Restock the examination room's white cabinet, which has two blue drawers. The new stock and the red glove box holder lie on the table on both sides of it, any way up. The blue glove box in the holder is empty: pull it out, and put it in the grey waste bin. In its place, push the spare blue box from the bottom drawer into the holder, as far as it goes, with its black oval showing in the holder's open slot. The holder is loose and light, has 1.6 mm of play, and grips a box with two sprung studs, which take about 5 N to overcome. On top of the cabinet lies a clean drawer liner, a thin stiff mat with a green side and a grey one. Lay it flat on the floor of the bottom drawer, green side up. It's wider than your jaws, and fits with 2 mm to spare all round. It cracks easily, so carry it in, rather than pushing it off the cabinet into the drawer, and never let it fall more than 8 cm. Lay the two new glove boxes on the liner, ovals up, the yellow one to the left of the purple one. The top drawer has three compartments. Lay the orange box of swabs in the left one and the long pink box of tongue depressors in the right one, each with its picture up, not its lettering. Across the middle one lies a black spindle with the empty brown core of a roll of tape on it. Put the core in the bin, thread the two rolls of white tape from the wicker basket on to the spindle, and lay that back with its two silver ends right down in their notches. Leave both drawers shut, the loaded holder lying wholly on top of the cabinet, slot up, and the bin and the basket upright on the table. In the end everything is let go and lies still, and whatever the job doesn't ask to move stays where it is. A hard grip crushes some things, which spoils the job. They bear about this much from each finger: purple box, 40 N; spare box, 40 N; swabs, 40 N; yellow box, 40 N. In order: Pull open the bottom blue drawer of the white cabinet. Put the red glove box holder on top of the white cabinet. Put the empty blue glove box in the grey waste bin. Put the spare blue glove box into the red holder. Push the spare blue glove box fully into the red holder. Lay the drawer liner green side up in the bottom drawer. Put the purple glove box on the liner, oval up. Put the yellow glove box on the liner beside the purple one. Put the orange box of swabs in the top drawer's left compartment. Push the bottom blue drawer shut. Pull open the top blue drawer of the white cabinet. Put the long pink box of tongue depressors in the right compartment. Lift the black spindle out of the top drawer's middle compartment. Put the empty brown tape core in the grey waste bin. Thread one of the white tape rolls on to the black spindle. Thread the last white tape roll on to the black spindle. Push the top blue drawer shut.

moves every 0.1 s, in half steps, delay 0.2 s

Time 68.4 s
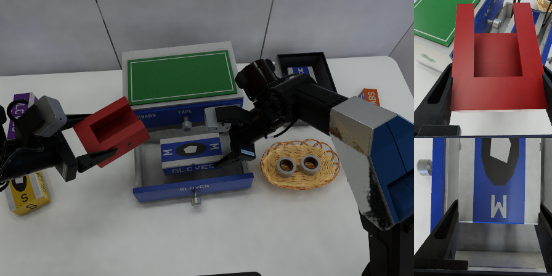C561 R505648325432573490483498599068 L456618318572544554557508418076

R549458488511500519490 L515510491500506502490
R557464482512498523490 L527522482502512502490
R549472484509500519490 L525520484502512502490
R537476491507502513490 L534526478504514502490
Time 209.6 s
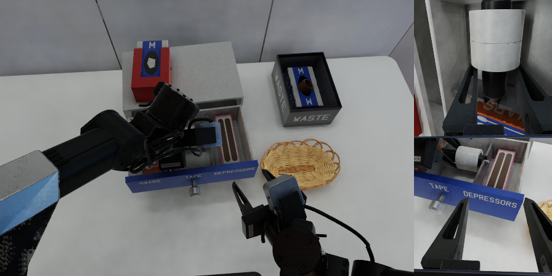C561 R520627302462531587592500540057 L488644330522584549513548413036

L497450492
L497436490
L486428497502496494500
L474428504505492488500
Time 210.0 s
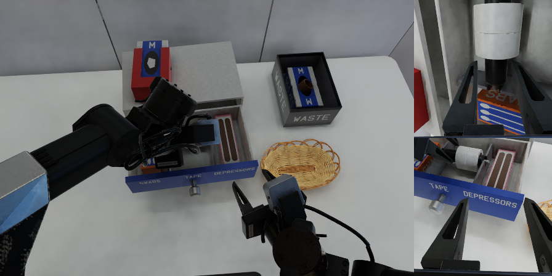C561 R520627302462531587592500540057 L486637328521585548512547412036

L469436508505492488500
L465446511505490486500
L467458514505490486500
L465466513505490488500
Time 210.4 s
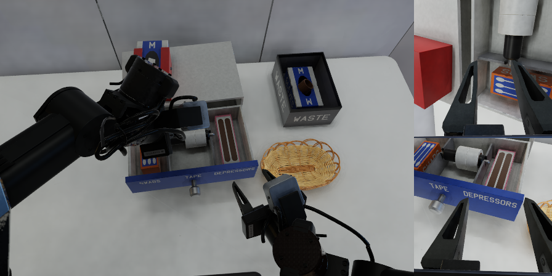C561 R520627302462531587592500540057 L481624329525582552521548415036

L473472510505492488500
L477480508503492490500
L486488503502496494500
L490490503502496496500
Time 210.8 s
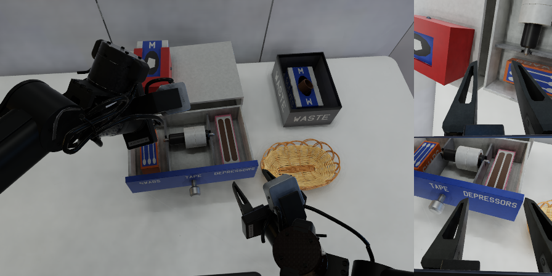C561 R520627302462531587592500540057 L476620331528579555529548417036

L490490503
L490488505500496496500
L490488505500496494500
L490488505502496494500
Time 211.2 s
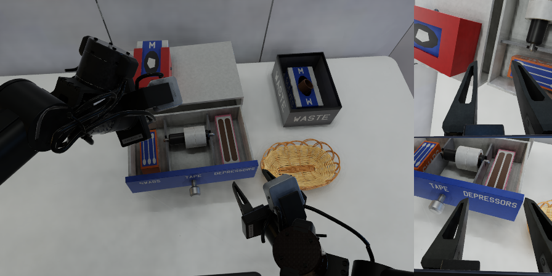C561 R520627302462531587592500540057 L474618332528578556531548418036

L488490505502496496500
L494494502
hold
hold
